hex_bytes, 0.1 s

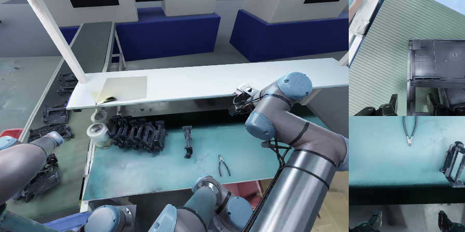R 313 506 439, -2 89 46, -100 1 -5, 87. L -763 866 310, 2 100 1, -79 3 -62, 49. Camera 926, 0 77 64, 100 0 0

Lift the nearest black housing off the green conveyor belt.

8008008008008008000007FE800834800800800731
